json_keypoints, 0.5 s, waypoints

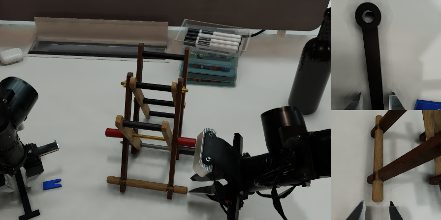R 388 -72 46, 14 81 -57, 99 -8 12, 25. L 382 257 14, 13 7 -99, 52 -85 0, 26. Camera -28 -56 625, 72 7 -69, 10 -100 0
{"right": {"points": [371.9, -169.0, 114.2, 365.8, -70.1, 42.9, 410.5, -73.7, 48.5]}, "left": {"points": [366.5, 248.0, 132.9, 393.8, 237.5, 14.2, 369.9, 276.6, 14.1]}}

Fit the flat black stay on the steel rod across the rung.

{"right": {"points": [370.9, -168.6, 115.0, 365.2, -69.8, 43.3, 410.3, -73.3, 49.4]}, "left": {"points": [362.4, 235.3, 166.5, 369.4, 221.2, 45.4, 364.6, 266.9, 48.5]}}
